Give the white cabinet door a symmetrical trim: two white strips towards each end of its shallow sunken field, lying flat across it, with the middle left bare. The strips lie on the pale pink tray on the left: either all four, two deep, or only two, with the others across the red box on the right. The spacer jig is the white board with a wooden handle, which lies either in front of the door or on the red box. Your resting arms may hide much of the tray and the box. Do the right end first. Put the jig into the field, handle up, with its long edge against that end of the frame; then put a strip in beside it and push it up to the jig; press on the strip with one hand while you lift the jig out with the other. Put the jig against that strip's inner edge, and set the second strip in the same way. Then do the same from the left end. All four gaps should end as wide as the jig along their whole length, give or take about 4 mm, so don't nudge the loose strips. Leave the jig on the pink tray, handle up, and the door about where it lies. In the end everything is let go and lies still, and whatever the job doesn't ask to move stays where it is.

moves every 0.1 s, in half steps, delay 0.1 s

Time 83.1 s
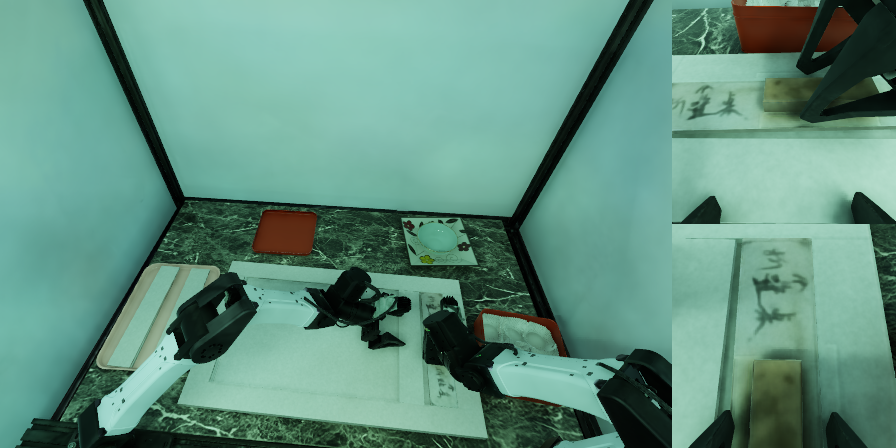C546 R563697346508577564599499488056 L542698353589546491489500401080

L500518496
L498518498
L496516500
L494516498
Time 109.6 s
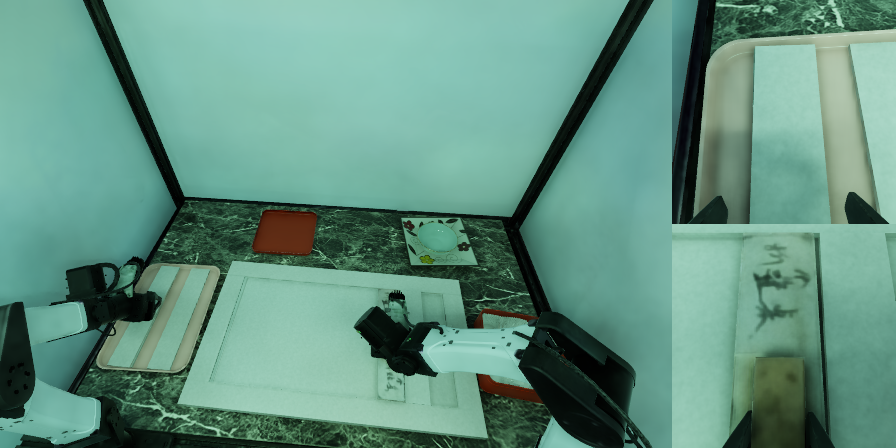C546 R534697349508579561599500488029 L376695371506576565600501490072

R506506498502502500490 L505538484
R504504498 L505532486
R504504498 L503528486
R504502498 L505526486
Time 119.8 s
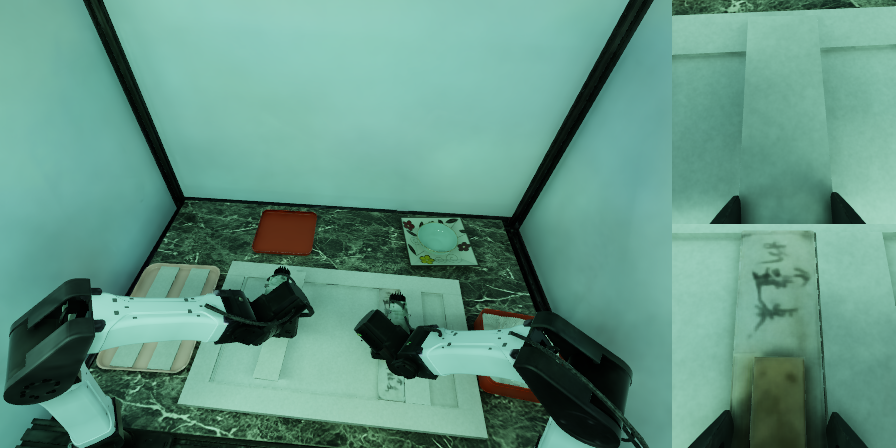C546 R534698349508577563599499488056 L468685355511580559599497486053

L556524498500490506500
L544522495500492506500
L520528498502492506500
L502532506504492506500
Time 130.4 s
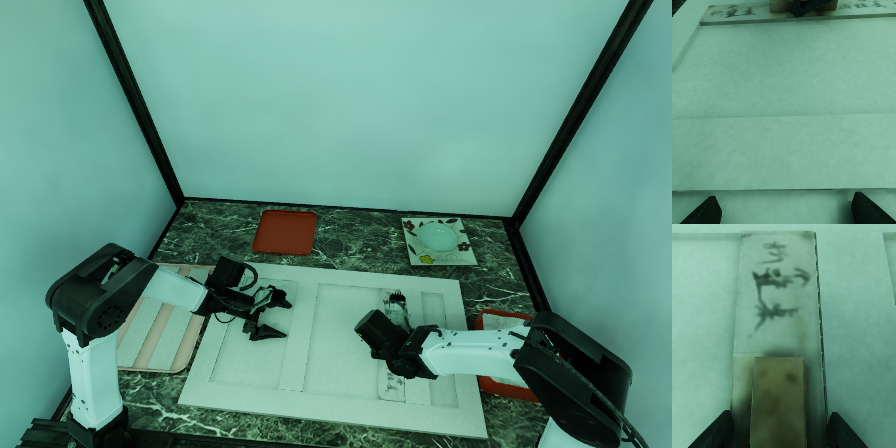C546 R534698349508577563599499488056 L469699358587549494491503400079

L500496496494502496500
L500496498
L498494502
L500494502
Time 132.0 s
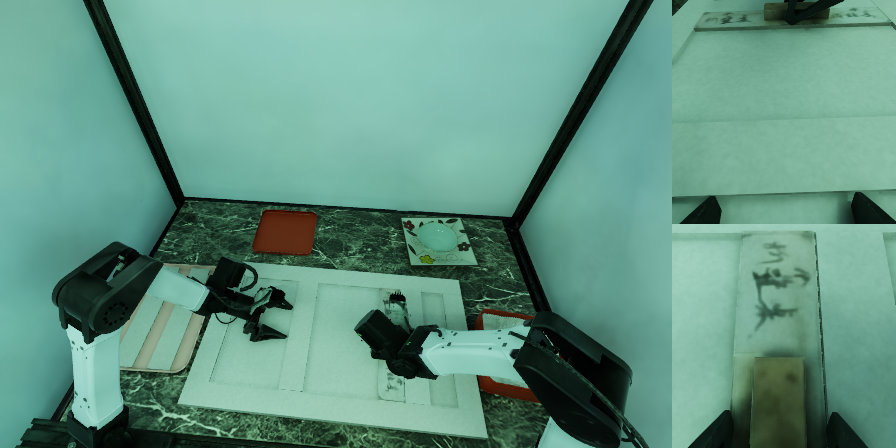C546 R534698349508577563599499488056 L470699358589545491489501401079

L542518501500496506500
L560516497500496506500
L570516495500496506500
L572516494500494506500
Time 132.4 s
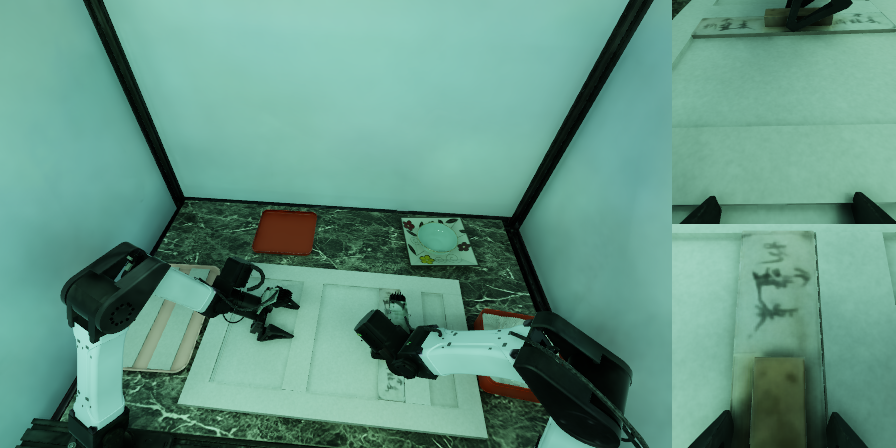C546 R534698349508577563599499488056 L475699358589544490488501401079

L572516496500494506500
L572516498500492506500
L572516498500492506500
L572516496500492506500
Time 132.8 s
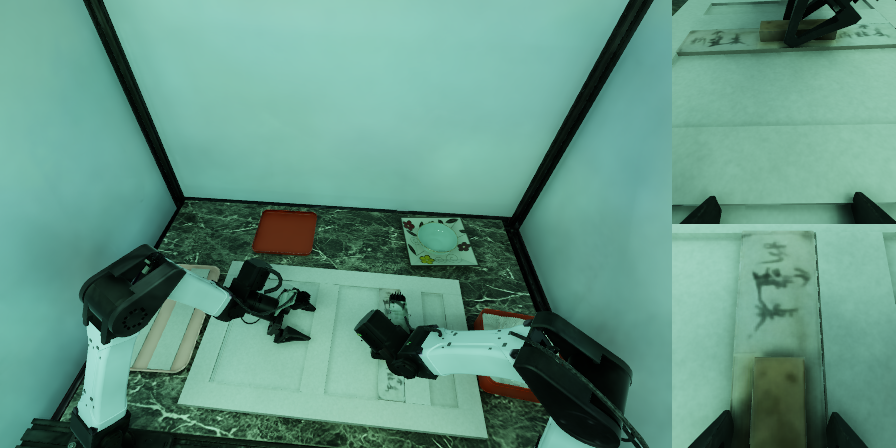C546 R534698349508577563599499488056 L486699357589544489487501401079

L572516496500492506500
L572516496500492506500
L572516496500492506500
L570516497500492506500
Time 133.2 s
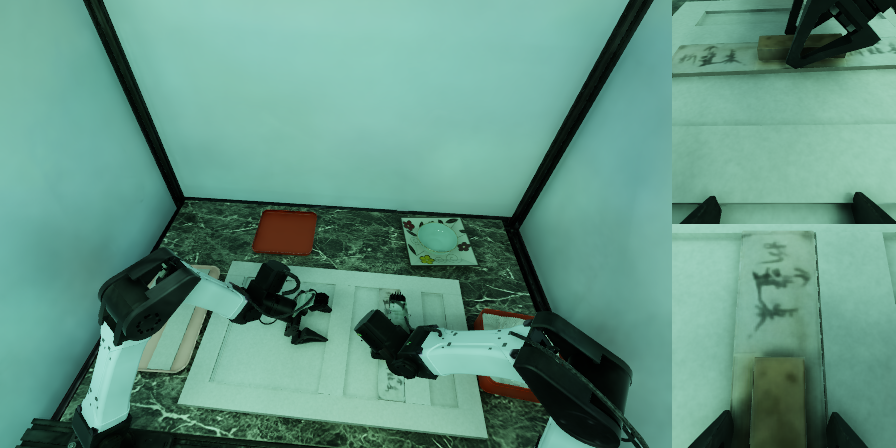C546 R534698349508577563599499488056 L496699356589545489487501401079

L564516495500492504500
L550518496500492504500
L542518497500492504500
L536518497500492506500
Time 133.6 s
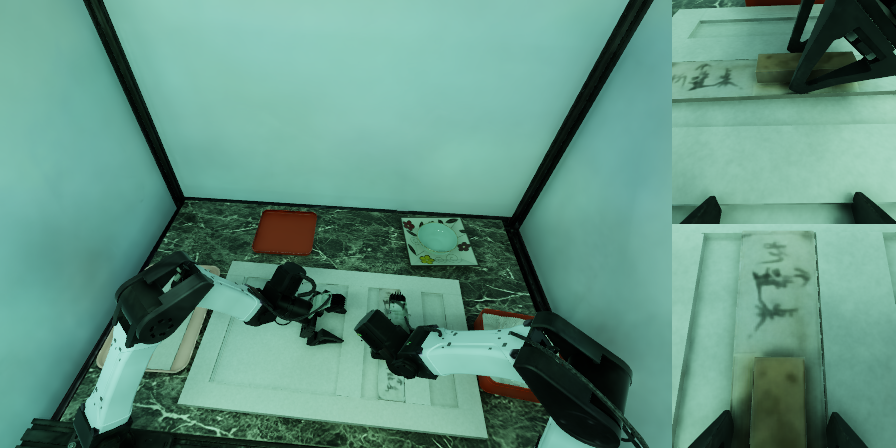C546 R534698349508577563599499488056 L505699355589545489488501401079

L534518497500494506500
L528518494500494506500
L524518494500494506500
L520518494500494506500
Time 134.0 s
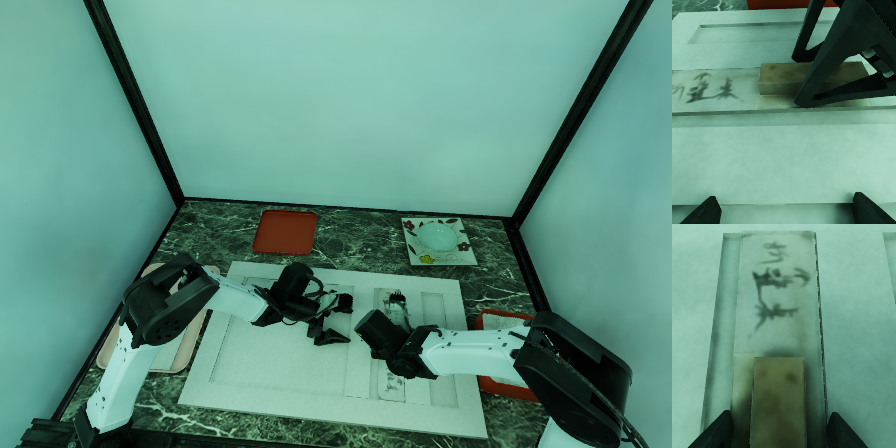C546 R534698349508577563599499488056 L509699356589545490488501401079

L520518494500496504500
L519518492500496504500
L517516493500496504500
L515514493500496506500
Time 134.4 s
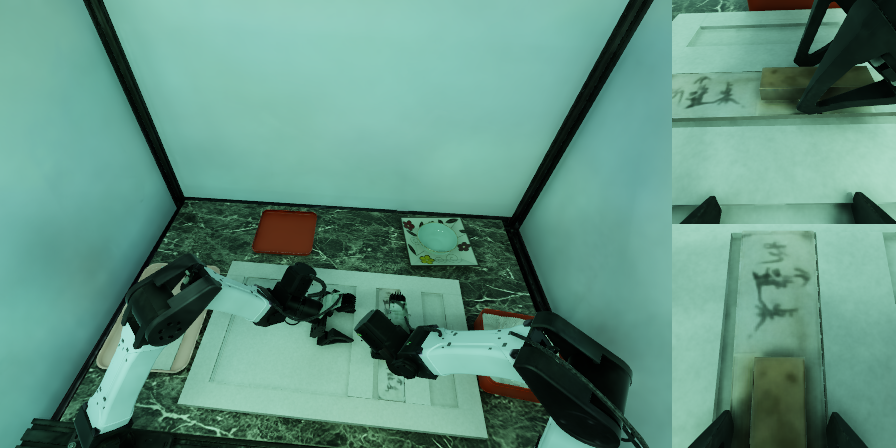C546 R534698349508577563599499488056 L511699356589545490489501401079

L515512491500496506500
L513510491500496504500
L513510491
L512510493
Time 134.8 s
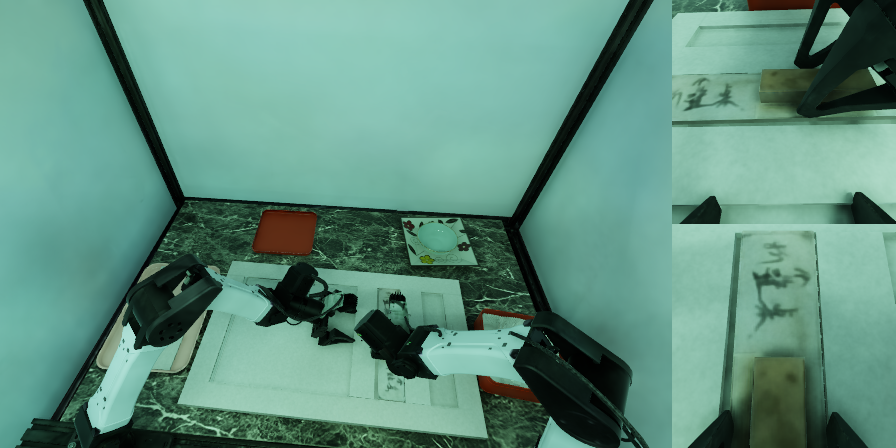C546 R534698349508577563599499488056 L511699356589545490489500401079

L512510493
L512510493
L512510493
L510510493
L506510496
L500510500
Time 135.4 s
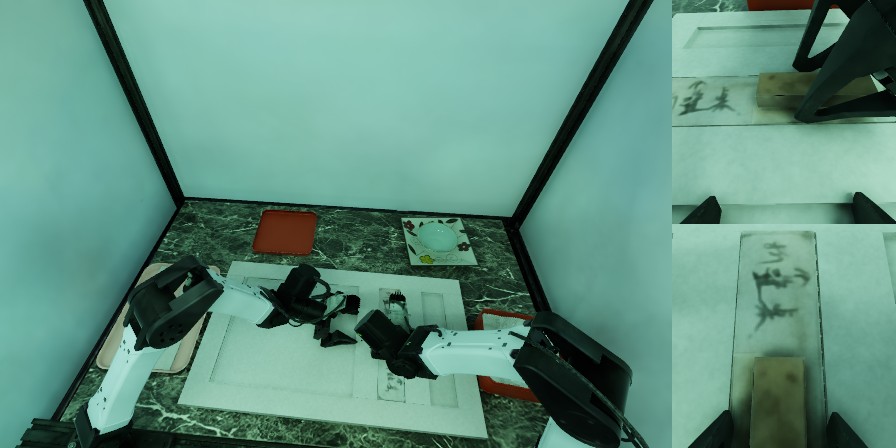C546 R534698349508577563599499488056 L513699355588546491490501401079

L498510500
L496508500
L496510500
L496508500
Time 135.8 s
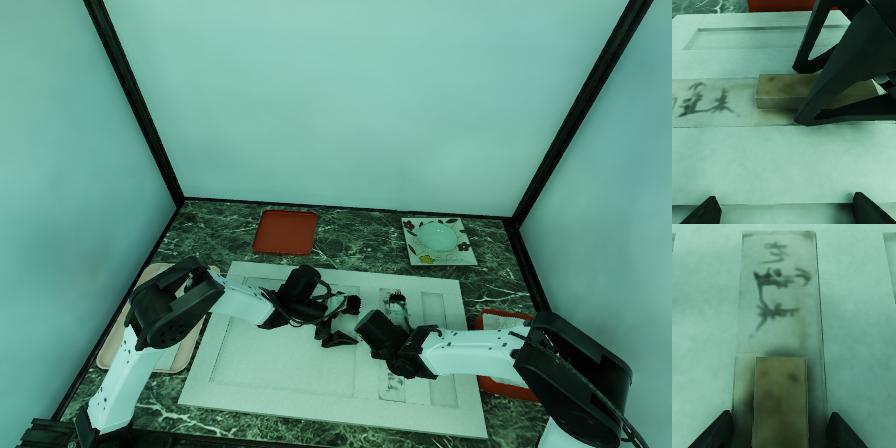C546 R534698349508577563599499488056 L513699355589545492490501400079

L496508500
L496508500
L496508498
L496508498
L496508498
L486502499
L476496500
L480476502502500500500
L484456503506500498500
L488444503508500495500
L490432505510500493500
L494428506511500489500
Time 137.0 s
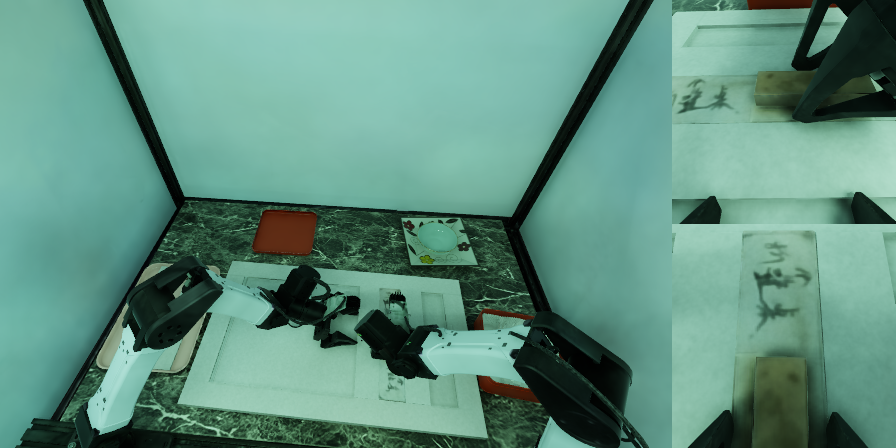C546 R534698349508577563599499488056 L512699354588547492491501400079

L498426506511502487500
L501424508511502485500
L503422508511502485500
L503422510511502485500
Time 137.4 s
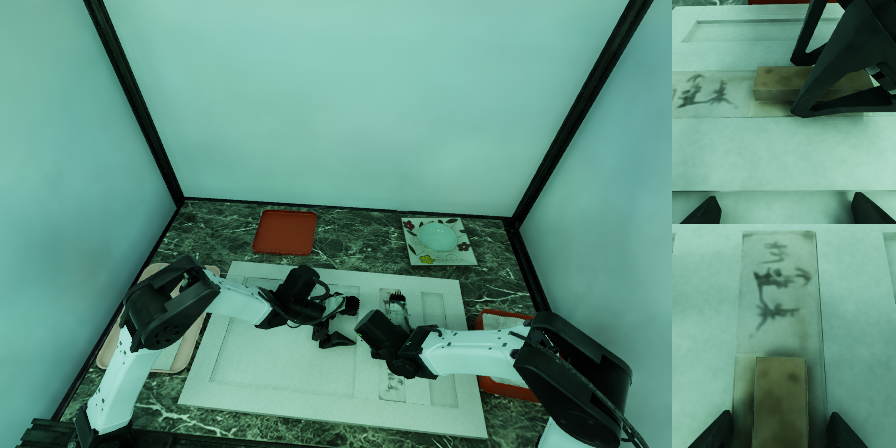C546 R534698349508577563599499488056 L511699354587548492491500400079

L505422510511502483500
L505422510513502483500
L505422510513502483500
L505422510513502483500
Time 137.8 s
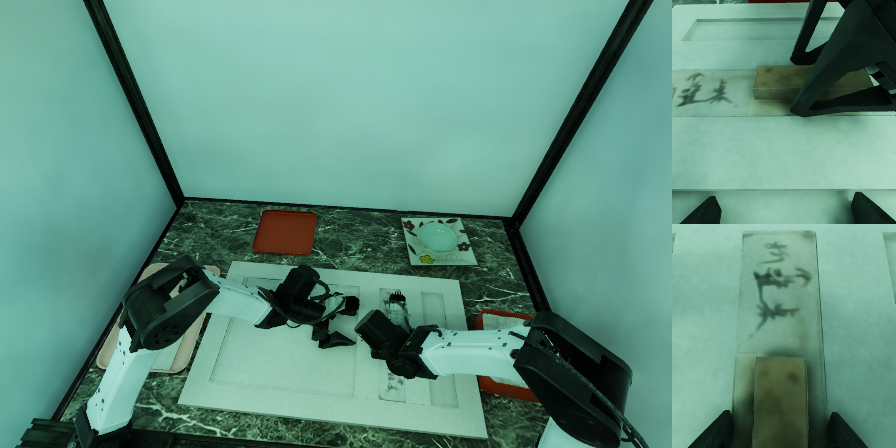C546 R534698349508577563599499488056 L511699354587549492491500400079

L507424510513502483500
L507436512511502485500
L505458508507502489500
L516488501504504494500
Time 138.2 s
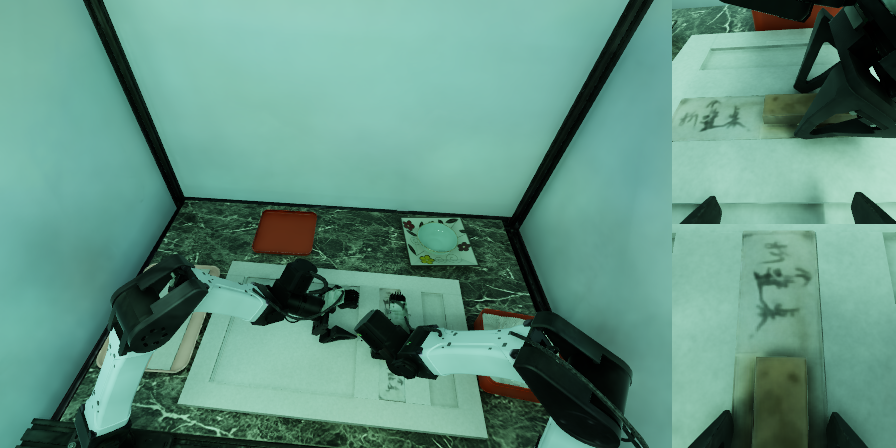C546 R534698349508577563599499488056 L512690355589544495492505400079

L528510494500506496500
R500500500502500502482 L541520489500508498500
R500500500502500502482 L551524488500508498500
R502500500502500500489 L545530488498508498500
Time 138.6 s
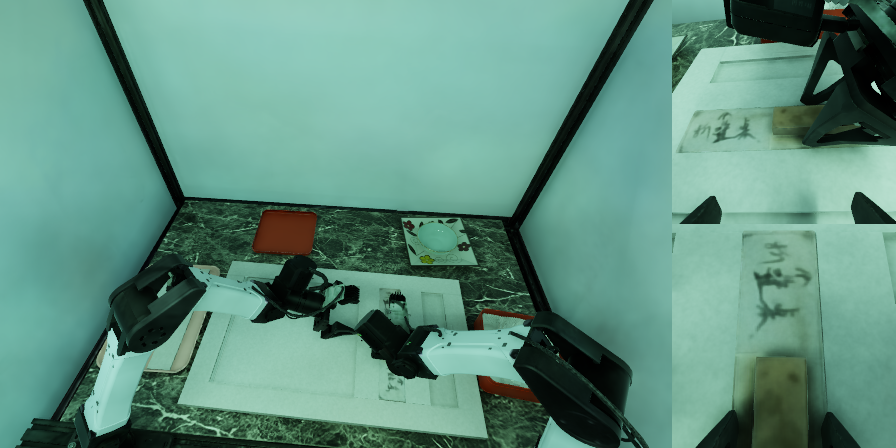C546 R534698349508577563599500488045 L513688356591542496492508401079

L533540481496506502500
R504502498 L521544484494506504500
R504502498 L517538489494504504500
R504502498 L515538489494504504500
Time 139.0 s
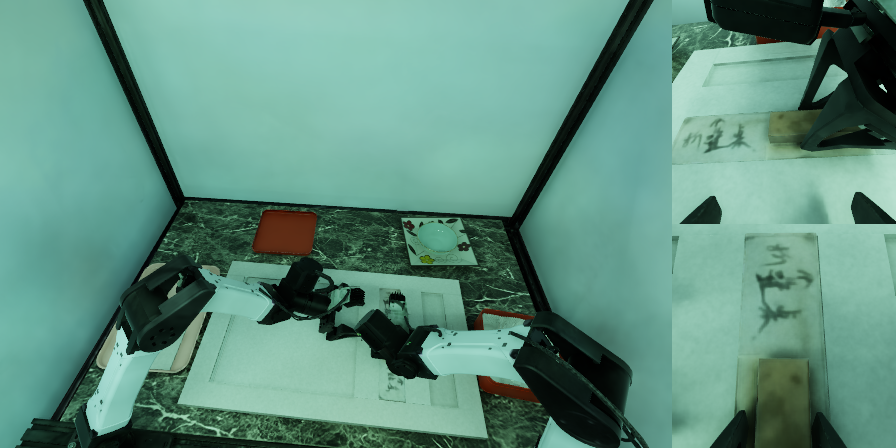C546 R534698350508577563599500488039 L516691356591542494490508401079

L513538489494504504500
L515536489494504504500
L513540489494504504500
L513540489494504504500
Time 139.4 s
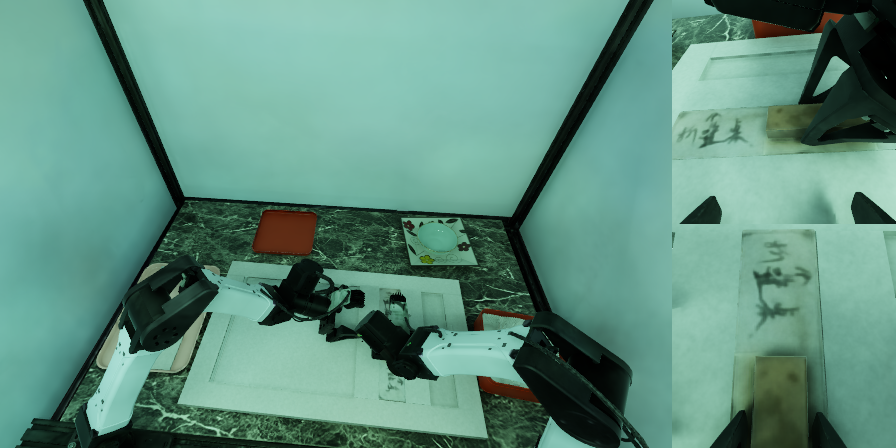C546 R534698349508577563599500488039 L516693356590543494490507401079

L513538489494504504500
L513536489494504504500
L515532489494504502500
L515528489494504502500
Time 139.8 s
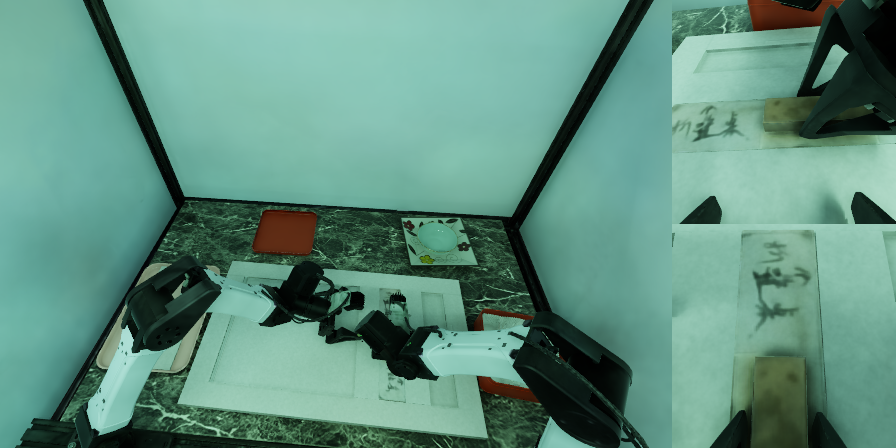C546 R534698349508577563599500488039 L516694355590544493490506401079

L515526489496504502500
L515524489
L515524489
L513522489
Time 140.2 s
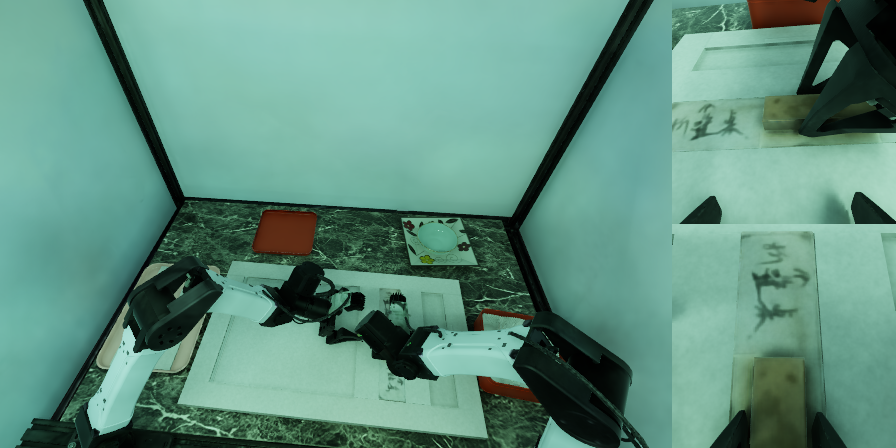C546 R534698349508577563599500487039 L516696355589544493490505401079

L509514489
L504504494
L500506498
L498506500
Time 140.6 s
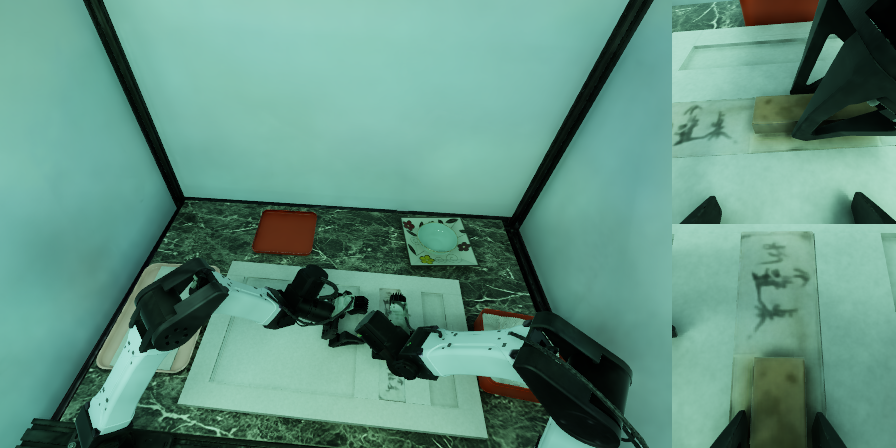C546 R534698349508577563599500488039 L518697354589544491488505401079

L498506500
L498506500
L498504500
L498504500
L498504500
L498504500
L498504500
L498504500
R500500500500500500489 L498506500
R500500500500500500489 L496508500
R500500500500500500484 L496508500
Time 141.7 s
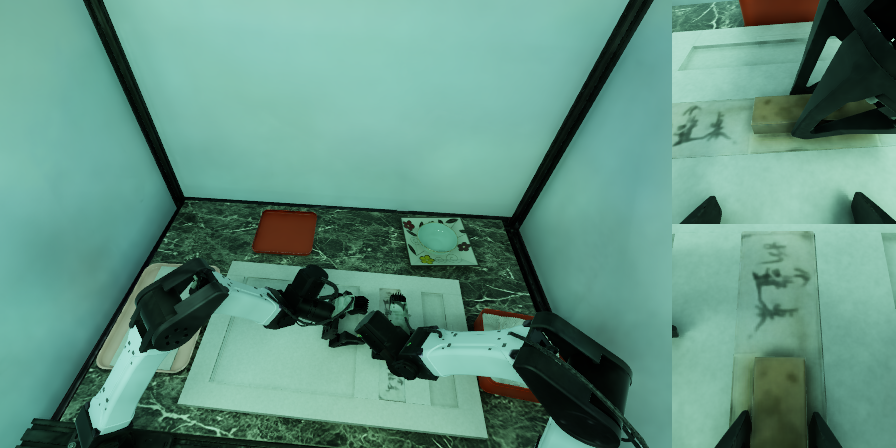C546 R534698349508577563599499488032 L518697354589544491488504401079

R500500500498500502489 L496508500
R500500500498500502490 L496508500
R498500500500500502490 L496508500
L496508500
R496494502 L496508500
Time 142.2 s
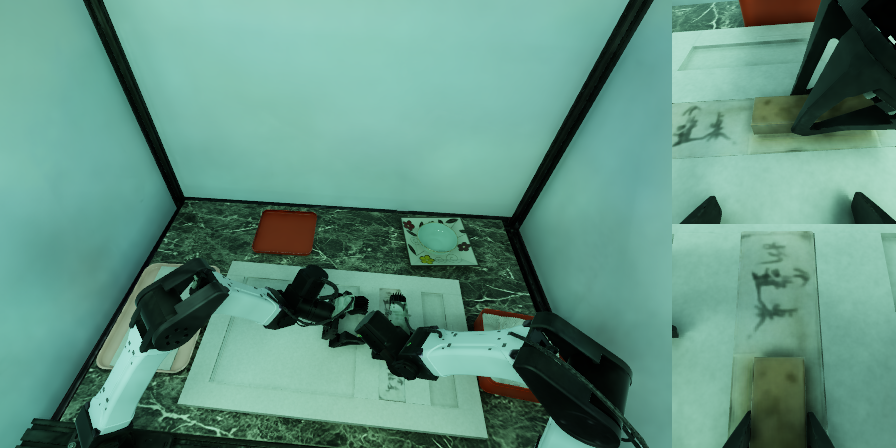C546 R534698349508577563599499488029 L518697354589544491488504401079

R492488505502500506490 L496508500
R490480507505500508490 L496508500
R491472509505500510490 L496508500
R489464509507500512490 L496508500
R487458511509500513490 L496508500
R487456511509502513490 L496508500
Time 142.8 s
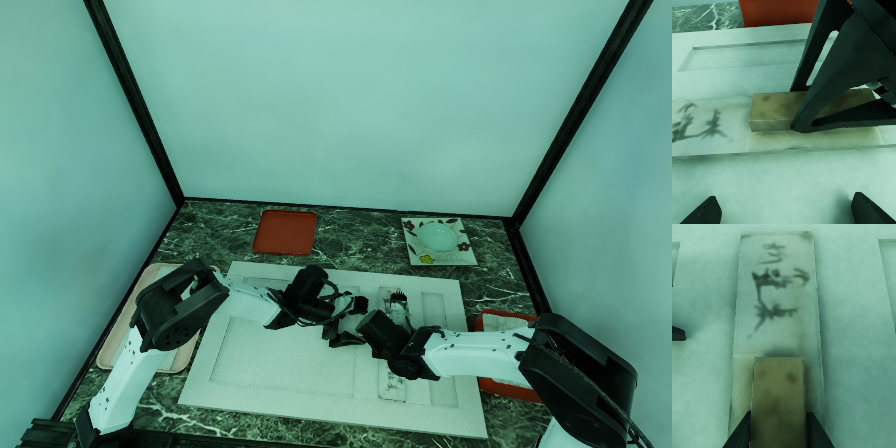C546 R534696350507576564599501488029 L518697354590543491487504401079

R487458511509502513490 L498506498
R489466509507500510490 L498506498
R490472507505500508490 L498506498
R492474507502500506490 L498486502500498500500
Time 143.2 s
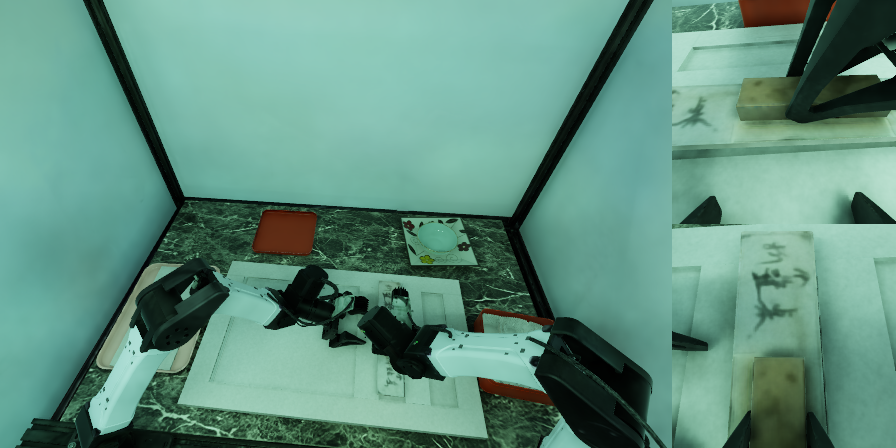C546 R533692350504574567599505488029 L518697354590543491487504401079

R492476507 L502466506504498496500
R492476507 L504446506506498494500
R492474507 L507426508509498489500
R490470507 L507412510511498487500
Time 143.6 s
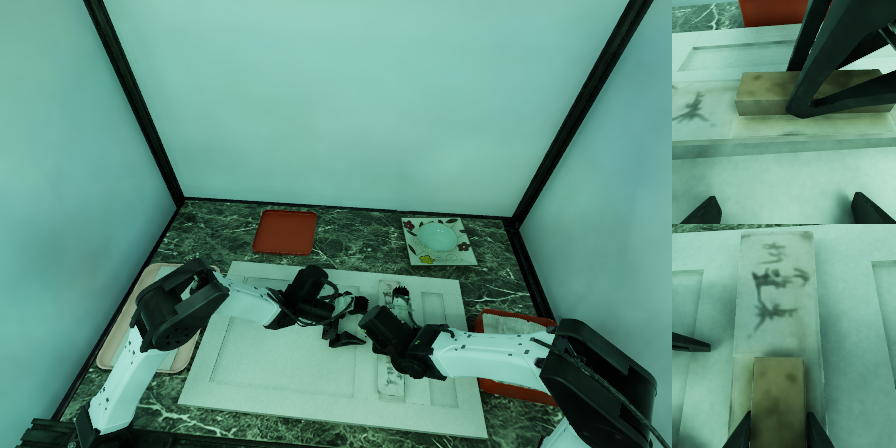C546 R533691350504574567599505488029 L518697354590544491488504401079

R491468509502500506490 L509396509513498485500
R489466509502500506490 L511384509515500481500
R487464511502502506490 L515374509516500479500
R485464511502502506490 L513374509518502477500
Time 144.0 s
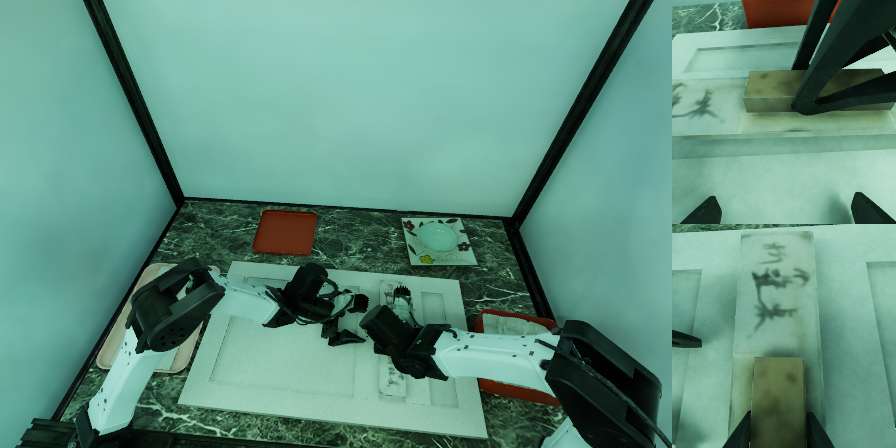C546 R534690349505575566599505488029 L518695354589544492489505401079

R485462513505500508490 L513380507516502477500
R485462513505500508490 L511386507516502479500
R485462511505500508490 L510390505516502479500
R487464511502500506490 L508388505515502481500
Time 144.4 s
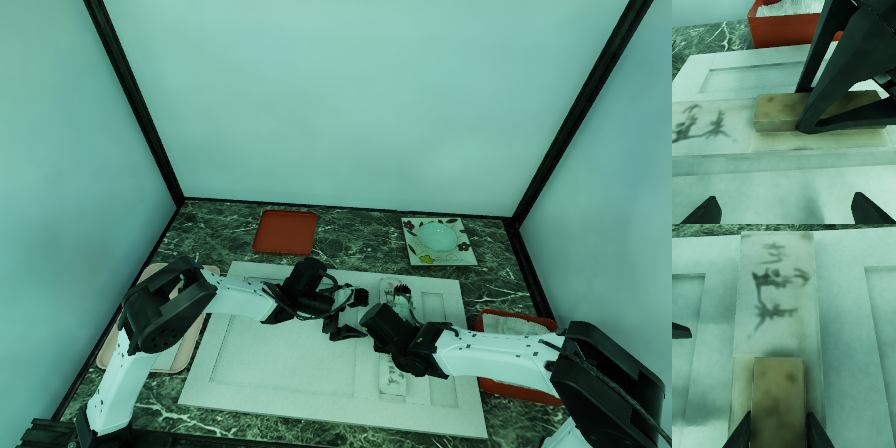C546 R534689350505575566599505488029 L518689355591542493489507401079

R485464511502500506490 L504384506515502481500
R485462513505502508490 L479384508511492483500
R485460511505502508490 L455384510509484485500
R485464511505502508490 L431398511505472490500
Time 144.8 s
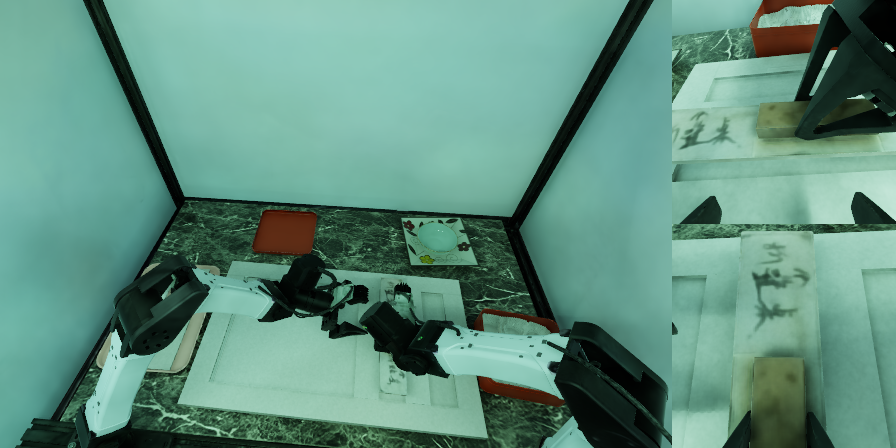C546 R534687350505575566599504488029 L517685354591542494490508401079

R485466511505500508490 L420408524503464490500
R485468513505500508490 L428420532503464490500
R485470511505500508490 L428428534503464490500
R485472511505502508490 L429430536503462488500
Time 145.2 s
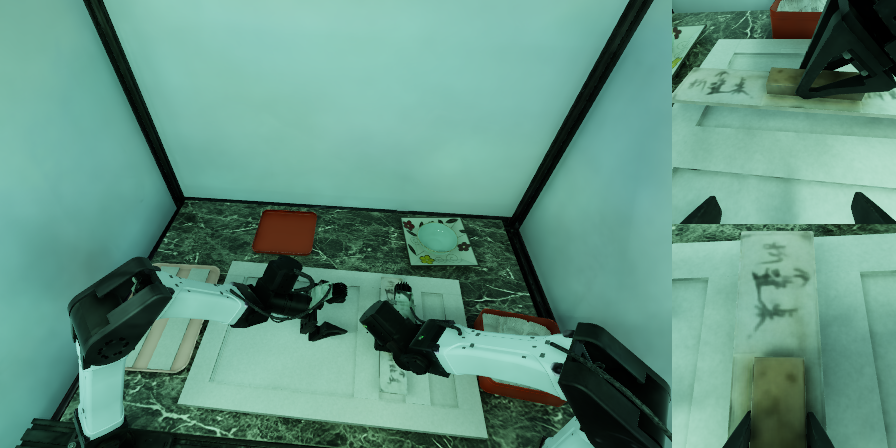C546 R534687350505575566599505488029 L503683354588546505504504400079

R485472511505502508490 L434428531505464488500
R467472511502500506490 L430424533507462485500
R450478508500500504490 L431424535507462485500
R448490502 L434428533507464487500
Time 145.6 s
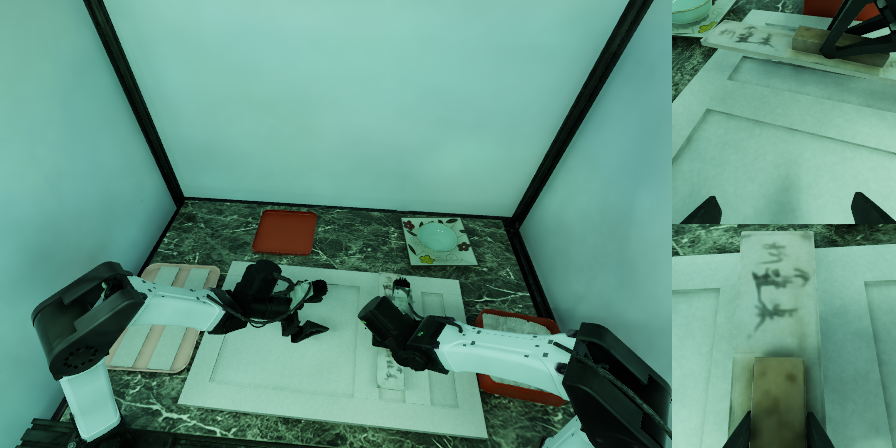C546 R531683351503574568599507488029 L491683355584551518521500402079

R440510499494502494490 L430432533507464487500
R441530494489504489490 L426436532505462490500
R446534496489504487490 L428444528503464492500
R443528494489506487490 L424446528502462494500
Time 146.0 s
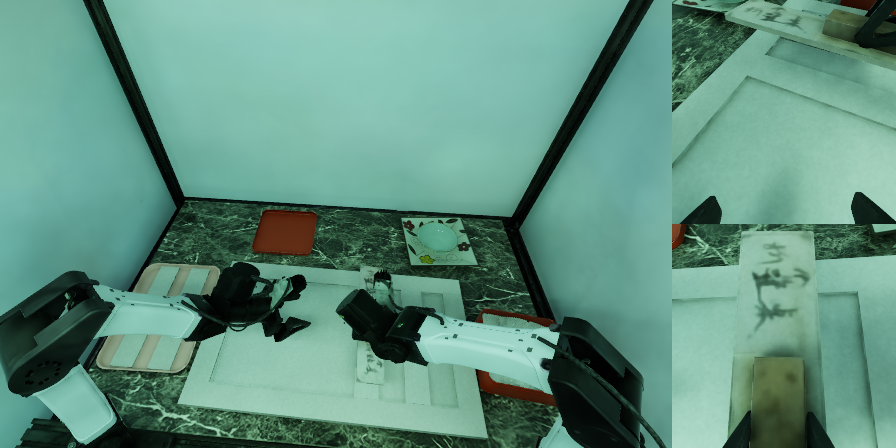C546 R519679352499574567599510490029 L478682357579553531537499407079

R442524496491506487490 L422450528502462494500
R448522498491506487490 L426456524502464494500
R446528496493506485490 L420460524500464496492
R447534494491506483490 L418462524500462496492
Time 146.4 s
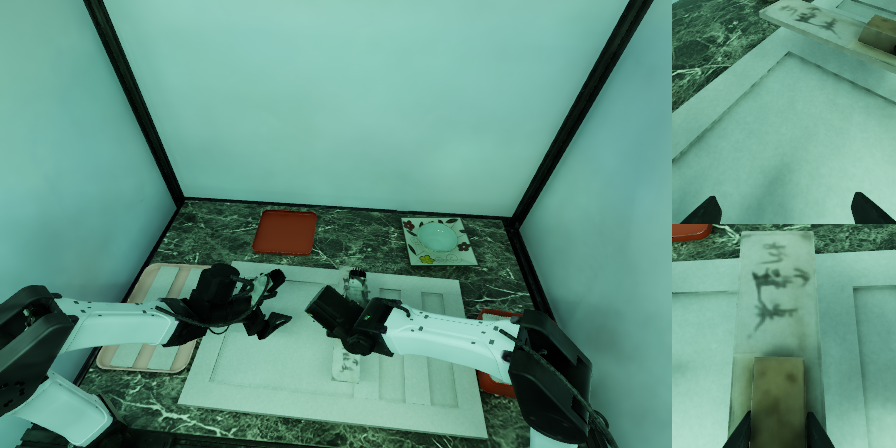C546 R506678352499576565599509491029 L466681359570557542553498415078

R452534496493506483490 L423464522500464496495
R454544496493506483490 L419466522500464496500
R461552493492506481490 L417468520500462498500
R470552496493506483490 L423470520500466498500
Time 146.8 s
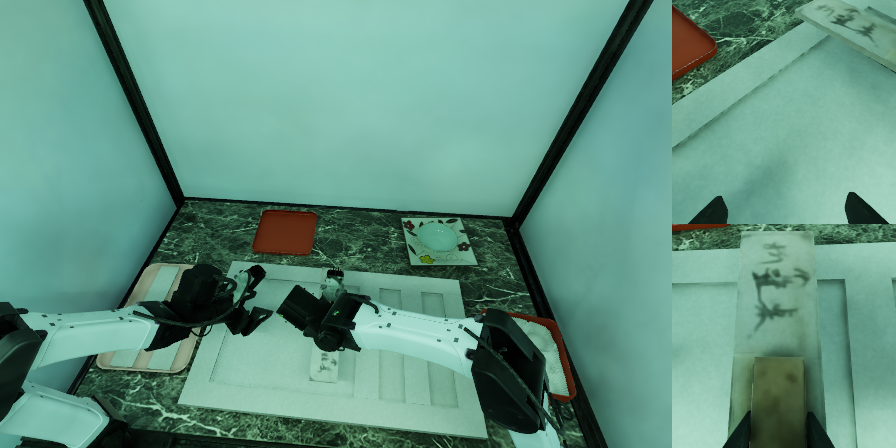C546 R495679352500578562599507490029 L453682361560561551567496426072

R480562496495506482490 L419470518500464498500
R492570495495506484490 L417472518500462498500
R496568496497506484490 L421474518500464498500
R502566498497504488490 L417474518500464500500
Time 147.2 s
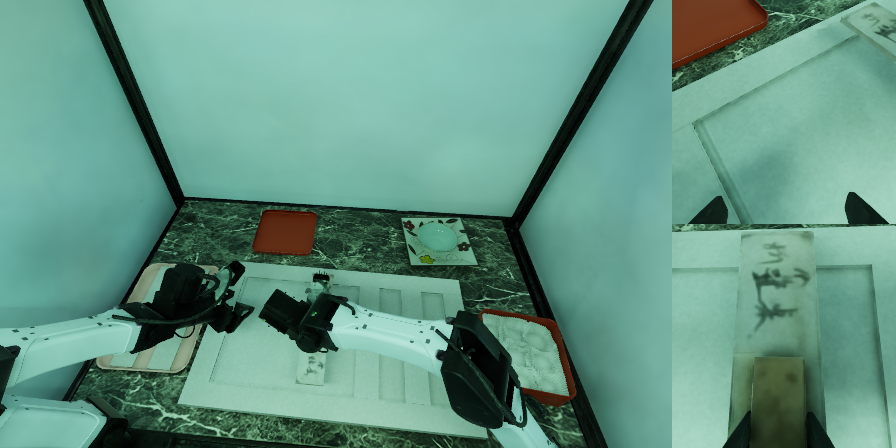C546 R489684352503580560599504490029 L441682362549566557579496438072

R506562500499504488490 L415476519500464500500
R510554499501504490490 L421476516500466500500
R508554499501504492490 L417478516500464500500
R510556499501504492490 L415478515500464502500
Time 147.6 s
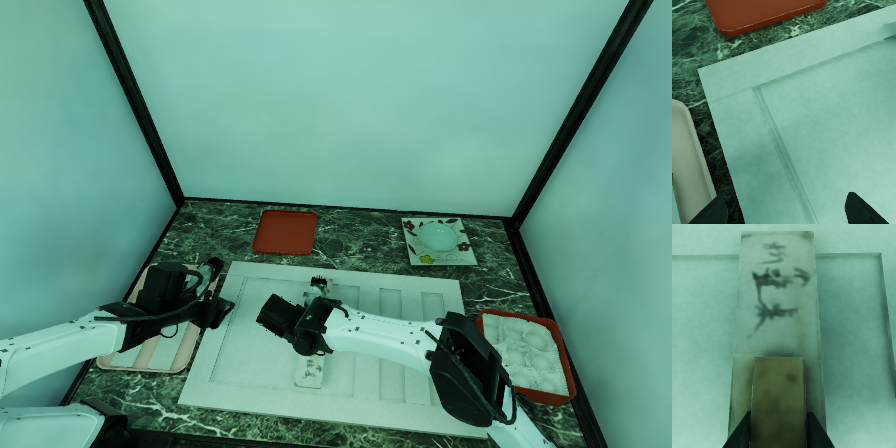C546 R488687352504580559599503489029 L428683364536570561588496453072

R512554499501504490490 L421478516500466502500
R514556497499504490490 L419476516502466502500
R514556497499502488490 L425474518502468502500
R514556497499502490490 L427468522506468502500
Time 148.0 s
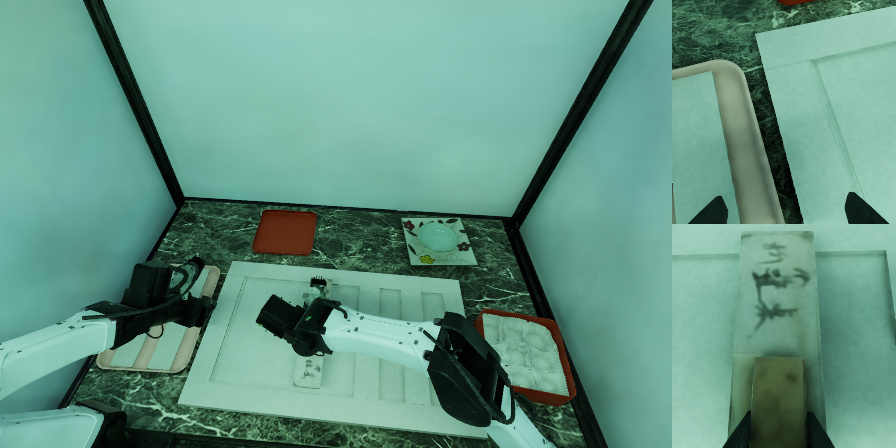C546 R488688352504580560599503489029 L415686364522576561595497468072

R514556497499502488490 L448462522510476499500
R516556497499502488490 L460456525512480499500
R514554497499502488490 L466454529514482499500
R514552497499502490490 L466452531514482499500
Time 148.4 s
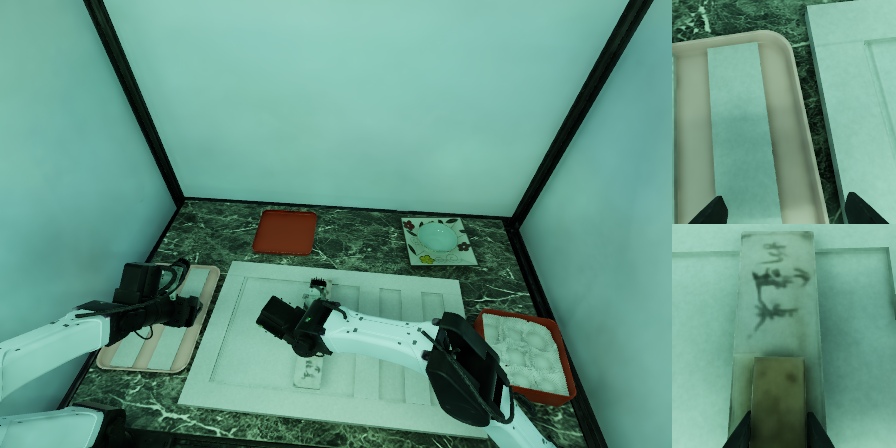C546 R488689352504580560599503489029 L407688363513580559598499480072

R514554497499502490490 L469448535516484499500
R516554497499502488490 L473448536518486499500
R516552497499502488490 L477450534518488499500
R516552497499502488490 L479452534516488499500
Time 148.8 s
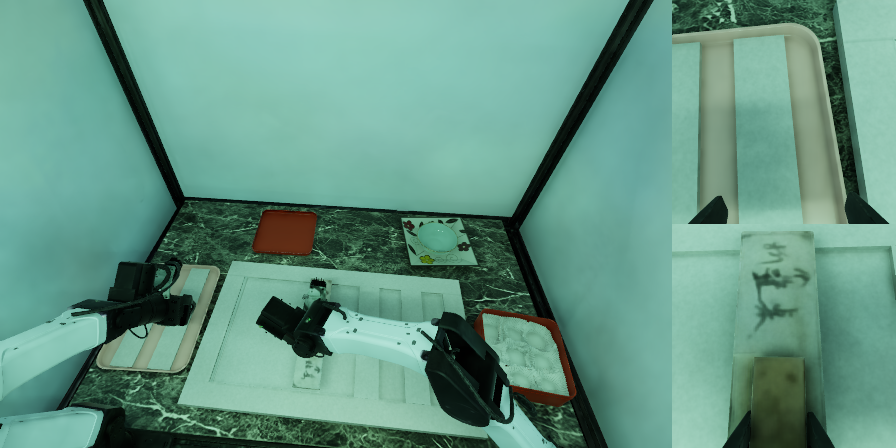C546 R487690352504580560599504489029 L402688363508581558599500486072

R516552497499502488490 L479452534516488499500
R516552497499502488490 L481450534516488499500
R516548497499502488490 L487452533518492499500
R512530497501502492490 L490452533518494499500
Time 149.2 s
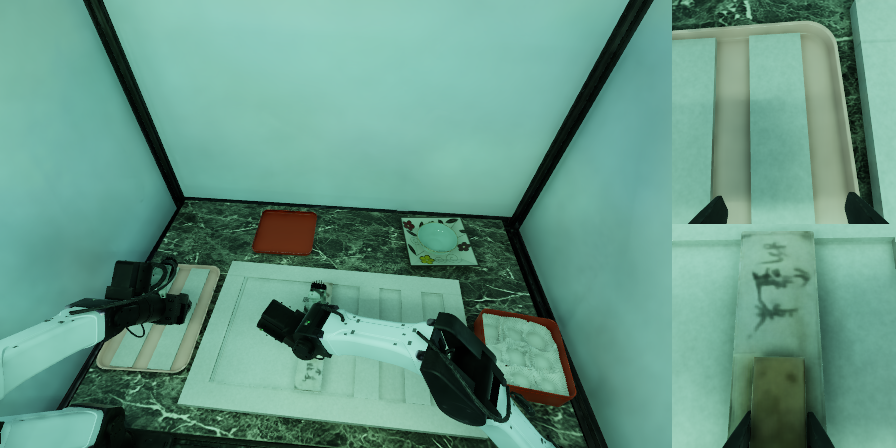C546 R488694352506581559599501489029 L399688363506581558599501489072

R504506500 L494452533518494497500
L496452532518496497500
L496452532518496497500
L496452532518496497500
